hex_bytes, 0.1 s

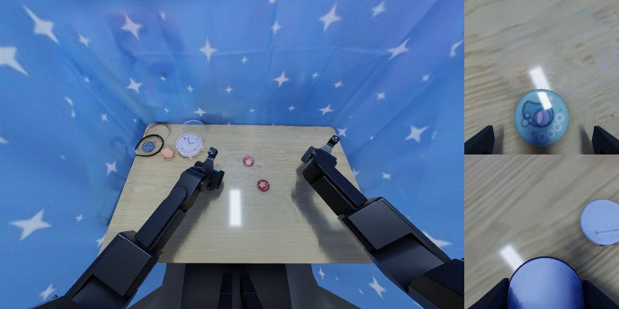R 362 567 300, 38 82 43, 75 0 -66, 48. L -73 566 243, 25 82 52, 91 -1 -42, 68. Base. Camera 613, 1 87 50, 100 -1 0

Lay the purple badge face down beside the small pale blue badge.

8087F880080B8047FDF0B8037F380B8237FF80D462800800800
